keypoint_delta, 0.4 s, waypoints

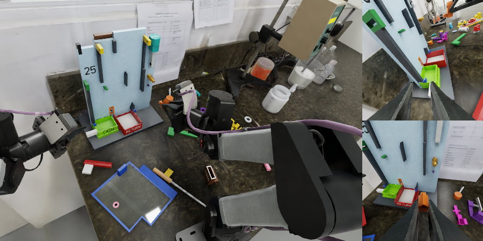R 46 440 443, -69 29 66, 69 1 72, 14. L -197 490 369, 58 21 79, 69 40 -61, 26. Camera 597, 15 74 66, 98 -20 0

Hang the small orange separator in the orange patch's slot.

R381568493498484500476482482 L500500500503501498496497503
